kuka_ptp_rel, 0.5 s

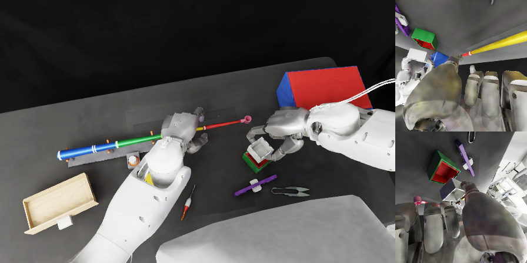R joints 95 -54 -33 83 -93 -5 21, 427 -183 101, -19 34 -92, -91 -42 3, 48, tips -45 -67 201, -44 -125 200, -19 -77 100, 0 -79 94, 19 -84 81. L joints 44 -15 36 72 -135 5 -16, 522 -28 99, 24 -40 -89, 97 2 25, 33, tips -44 78 197, -42 119 198, -17 76 101, 2 78 95, 22 81 85. Camera 191 52 875, 38 -8 -92, -20 -98 0

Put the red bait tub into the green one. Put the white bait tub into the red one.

R: PTP_REL {A1 -2.01, A2 1.02, A3 -0.89, A4 -2.15, A5 -2.13, A6 -3.57, A7 -0.43}
R: GRIP(0.0)
L: PTP_REL {A1 6.10, A2 4.83, A3 -4.10, A4 -9.33, A5 3.48, A6 2.71, A7 -0.26}
L: GRIP(29.2)
L: SET_thumb({thumb_x 0.8, thumb_y 1.5, thumb_z -0.6})
L: SET_index({index_x 0.4, index_y -1.1, index_z -0.3})
